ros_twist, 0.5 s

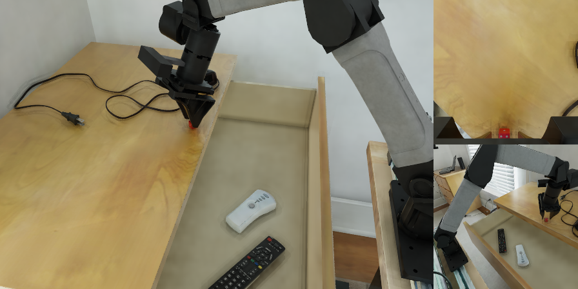R 439 -171 23, 29 31 -91, 72 -70 -1, 35. Camera 224 441 476, 20 -75 -63, -97 -25 0

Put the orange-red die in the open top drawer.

twist: {linear: {x: 0.000, y: 0.000, z: -0.001}, angular: {x: 0.00, y: 0.00, z: 0.00}}
gripper: {position: 0.035}
